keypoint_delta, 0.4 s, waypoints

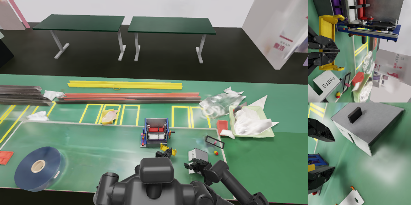R 283 1187 369, -22 86 46, -89 1 -45, 66. L 143 1182 467, 56 31 77, 83 -25 -51, 8. Camera 1324, 1 77 64, 100 -1 0

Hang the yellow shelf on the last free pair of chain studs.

R500500500504500502496500498 L487420514398506553405496529
